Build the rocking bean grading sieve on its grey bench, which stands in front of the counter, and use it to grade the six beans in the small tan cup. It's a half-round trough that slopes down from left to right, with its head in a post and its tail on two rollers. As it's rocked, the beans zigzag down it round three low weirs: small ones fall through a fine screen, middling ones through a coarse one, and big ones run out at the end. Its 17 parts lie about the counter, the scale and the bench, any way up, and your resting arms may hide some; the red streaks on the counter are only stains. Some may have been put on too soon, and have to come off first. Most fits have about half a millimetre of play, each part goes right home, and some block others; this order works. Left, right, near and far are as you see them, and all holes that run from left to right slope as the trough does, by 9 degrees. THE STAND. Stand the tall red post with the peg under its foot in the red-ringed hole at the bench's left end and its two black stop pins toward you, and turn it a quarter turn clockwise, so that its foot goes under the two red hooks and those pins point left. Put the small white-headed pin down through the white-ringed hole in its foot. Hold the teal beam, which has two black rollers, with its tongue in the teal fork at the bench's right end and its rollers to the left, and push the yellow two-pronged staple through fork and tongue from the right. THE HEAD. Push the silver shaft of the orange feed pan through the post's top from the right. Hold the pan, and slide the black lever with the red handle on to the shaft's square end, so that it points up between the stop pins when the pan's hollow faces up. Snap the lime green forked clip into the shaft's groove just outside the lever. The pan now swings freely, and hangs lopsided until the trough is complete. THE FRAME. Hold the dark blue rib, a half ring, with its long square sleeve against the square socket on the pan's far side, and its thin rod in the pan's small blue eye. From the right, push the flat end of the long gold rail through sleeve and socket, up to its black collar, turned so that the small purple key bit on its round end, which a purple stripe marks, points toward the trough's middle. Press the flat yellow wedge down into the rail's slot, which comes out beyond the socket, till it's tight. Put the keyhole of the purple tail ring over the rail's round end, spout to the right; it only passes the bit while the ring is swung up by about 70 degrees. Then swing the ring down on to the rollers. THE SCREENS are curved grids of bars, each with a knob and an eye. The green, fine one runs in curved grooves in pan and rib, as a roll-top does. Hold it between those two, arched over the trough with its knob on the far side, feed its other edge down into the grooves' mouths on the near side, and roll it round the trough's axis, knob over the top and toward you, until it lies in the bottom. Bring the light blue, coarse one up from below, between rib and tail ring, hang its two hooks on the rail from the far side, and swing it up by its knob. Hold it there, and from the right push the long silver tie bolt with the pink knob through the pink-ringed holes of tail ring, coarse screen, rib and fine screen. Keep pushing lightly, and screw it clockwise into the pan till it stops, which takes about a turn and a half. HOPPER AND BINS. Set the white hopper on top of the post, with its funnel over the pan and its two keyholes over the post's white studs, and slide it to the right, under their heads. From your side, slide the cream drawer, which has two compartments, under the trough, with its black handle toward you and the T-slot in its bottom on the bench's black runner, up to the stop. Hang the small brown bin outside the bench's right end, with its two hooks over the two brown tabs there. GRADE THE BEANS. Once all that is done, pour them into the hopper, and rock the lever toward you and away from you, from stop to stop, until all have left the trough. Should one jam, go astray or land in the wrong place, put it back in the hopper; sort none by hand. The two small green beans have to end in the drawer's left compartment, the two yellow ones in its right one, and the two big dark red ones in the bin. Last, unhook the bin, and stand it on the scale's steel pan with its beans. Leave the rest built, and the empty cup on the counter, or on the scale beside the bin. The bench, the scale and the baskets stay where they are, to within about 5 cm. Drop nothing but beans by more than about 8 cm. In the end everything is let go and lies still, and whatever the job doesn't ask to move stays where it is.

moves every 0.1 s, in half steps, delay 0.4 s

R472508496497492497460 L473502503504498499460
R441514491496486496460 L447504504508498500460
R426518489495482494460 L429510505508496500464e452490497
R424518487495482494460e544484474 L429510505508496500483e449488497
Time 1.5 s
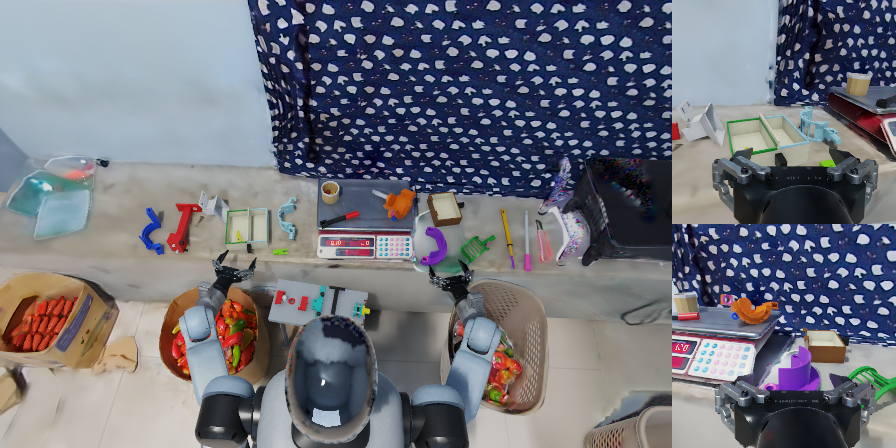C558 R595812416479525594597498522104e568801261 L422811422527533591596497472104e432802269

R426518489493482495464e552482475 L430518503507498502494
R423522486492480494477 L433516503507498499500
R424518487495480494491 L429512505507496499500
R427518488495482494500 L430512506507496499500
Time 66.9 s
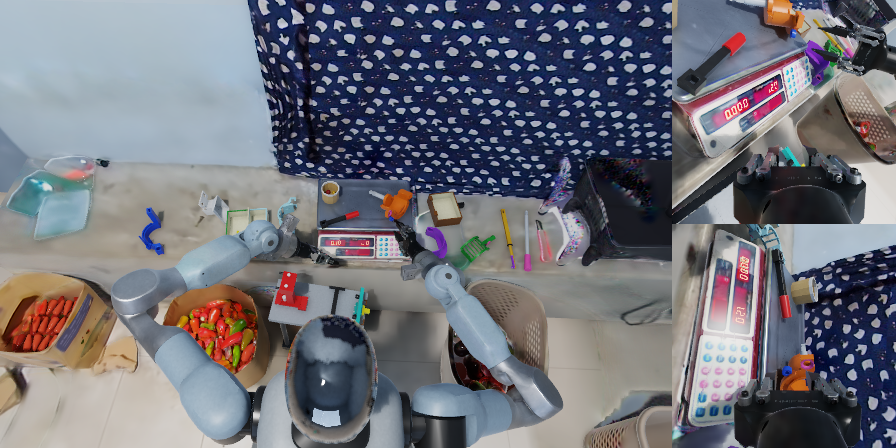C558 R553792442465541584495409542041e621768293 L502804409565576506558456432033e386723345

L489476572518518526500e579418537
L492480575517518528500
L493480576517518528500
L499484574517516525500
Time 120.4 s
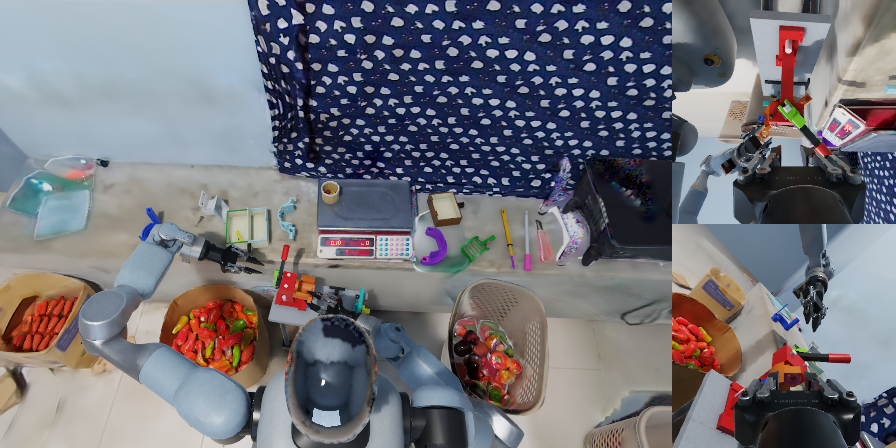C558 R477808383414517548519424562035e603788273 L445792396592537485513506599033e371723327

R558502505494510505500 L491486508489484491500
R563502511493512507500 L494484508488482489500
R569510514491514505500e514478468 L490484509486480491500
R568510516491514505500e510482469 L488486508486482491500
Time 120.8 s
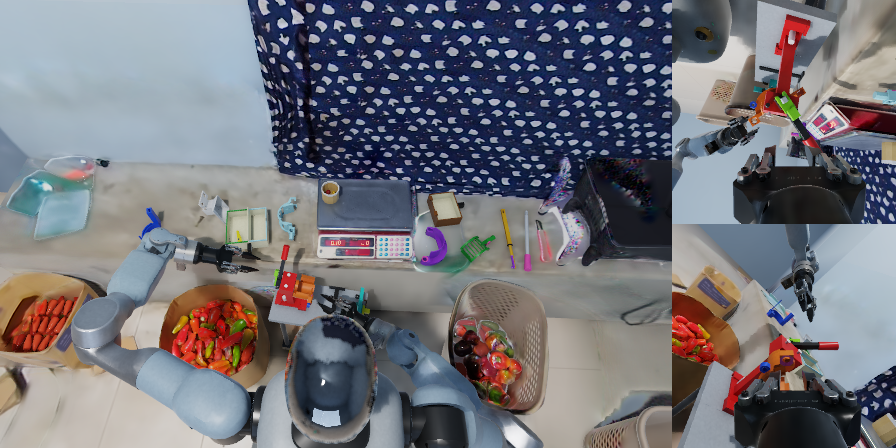C558 R488808381416516551524426563031e610781267 L443789399595530496500515599041e369723323

R570512518491514505500 L487488509485482489500
R573510518493514504500 L487490509485482489500
R571510517493516507500 L481492509486482491500
R570512515493516507500 L478492509485482489500
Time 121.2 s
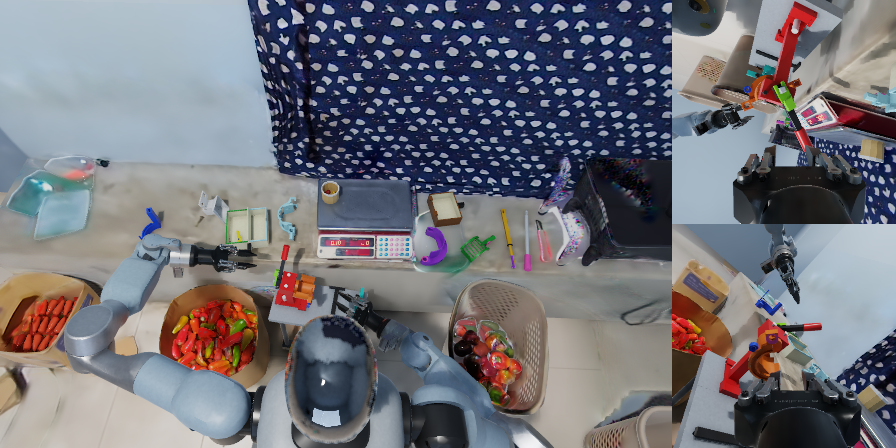C558 R501808383420515557533431564030e615776262 L441785402597524506488524596041e367723318

R570514515491514505500 L477494510485482489500
R571512517491514505500 L473498508485482489500
R571510517491514505500 L468500510485482489500
R568512516491514505500 L465502509485482489500
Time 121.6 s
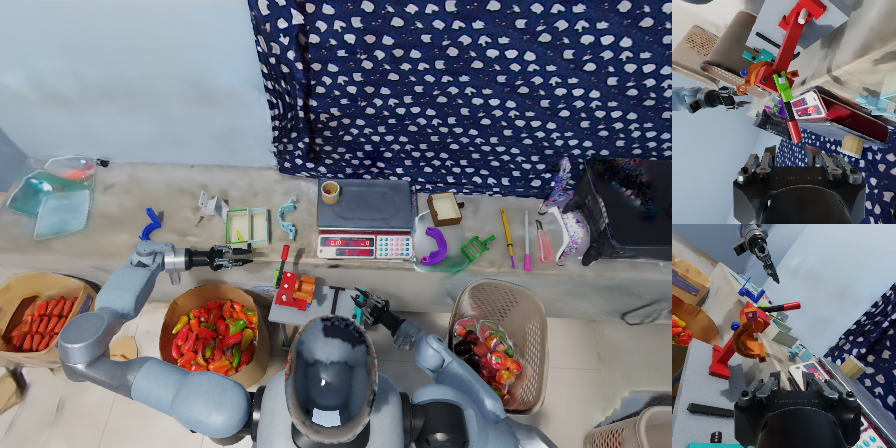C558 R516809388425514565543436564030e618771258 L438782404597518517477535591041e365723314

R570510518491514505500e502488482 L461506511485484489500
R571512517491514505500e501490480 L456510510484484488500
R571510517493516507500 L456510510484484488500
R570512515491514505500 L457512509485484486500
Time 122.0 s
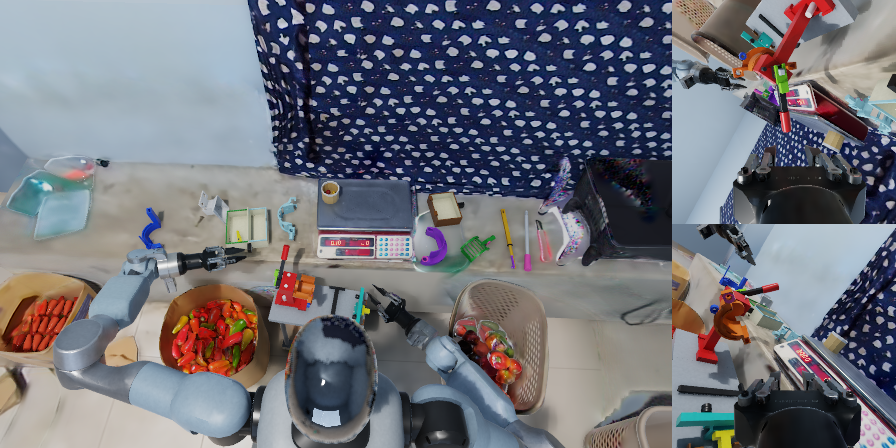C558 R531811391432515571552442563030e621766256 L432781407595512528469547583041e364723311

R570512515491514505500 L460512509487484485500
R570510515491514505500 L463516506485486486500
R570512515491514505500 L468512507485486484500
R571512517491514505500 L471512507487486482500
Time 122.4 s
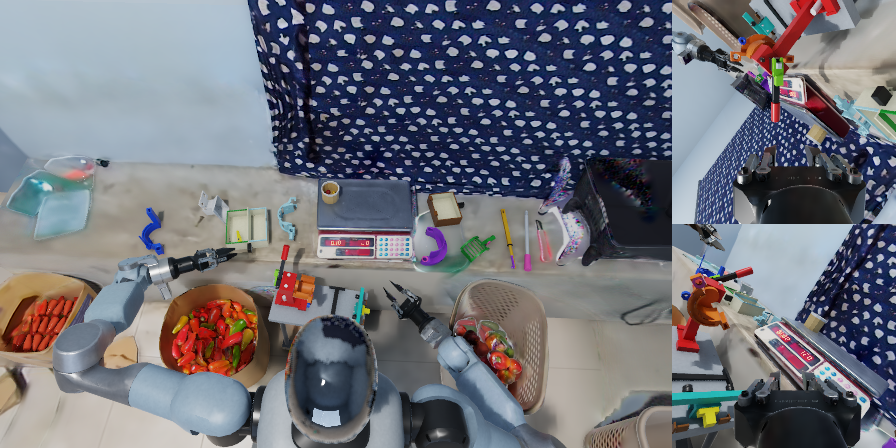C558 R546813395439517577561449560030e622764253 L423782410592507538465559573041e364724309

R570512515491514505500 L471516504487486485500
R570512515491514505500e498498491 L473514506487486485500e499516490
R573512515491514505500e495502491 L473512506487486482500e499518490
R573512515491516505500 L471510507487486482500
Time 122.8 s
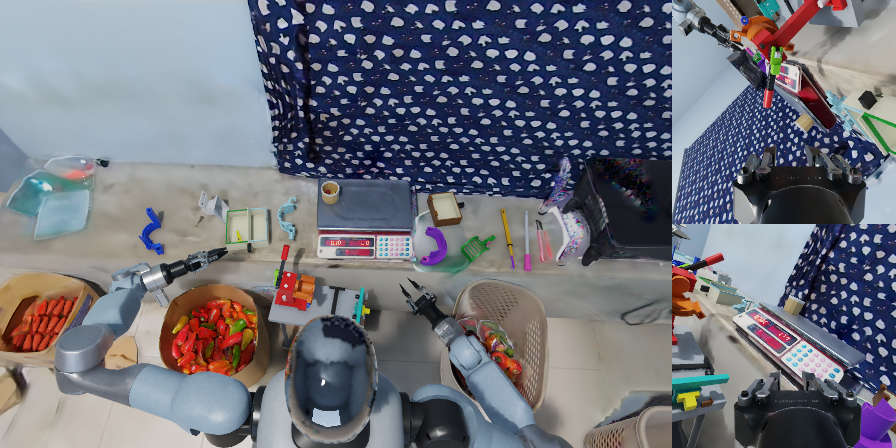C558 R560814399446518582570455556030e623760252 L416784412588500548466570562041e364725309

R571512517491516505500 L474512504487486482500
R570512515491514505500 L476510506490486482500
R571512517491514505500 L479514503488488484500
R573510518491514505500 L479514503487488482500
